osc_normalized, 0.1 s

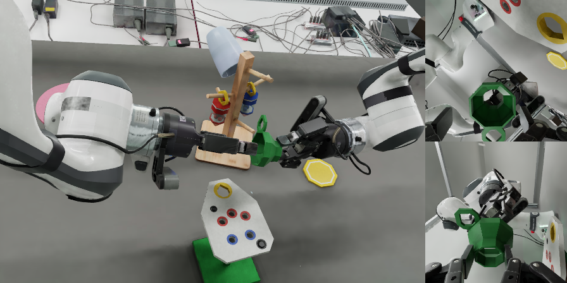R 293 -65 267, -31 93 18, -4 17 -98, 41. L 288 3 283, -7 -98 -17, 67 8 -73, 85. Camera -116 197 787, 63 -19 -75, -13 -98 14

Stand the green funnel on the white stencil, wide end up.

[-0.002, -0.001, 0.009, 0.000, 0.000, 0.000, 0.99, 0.000, -0.002, 0.001, 0.000, 0.000, 0.000, -1.00]
